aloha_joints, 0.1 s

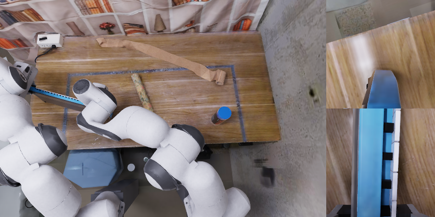R joints 30 42 19 -88 -12 126 24, 492 252 143, -5 1 -100, 95 -29 -5, 31. L joints 19 42 14 -83 -10 122 9, 615 617 158, -4 1 -100, 95 -31 -4, 28. Camera 199 -47 1152, 26 -2 -96, -6 -100 1
[0.337, 0.738, 0.251, -1.443, -0.172, 2.131, 0.151, 0.36, 0.526, 0.726, 0.324, -1.531, -0.216, 2.192, 0.418, 0.40]

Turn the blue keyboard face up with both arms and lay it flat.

[0.337, 0.738, 0.251, -1.443, -0.172, 2.131, 0.151, 0.22, 0.527, 0.706, 0.319, -1.560, -0.220, 2.207, 0.436, 0.30]
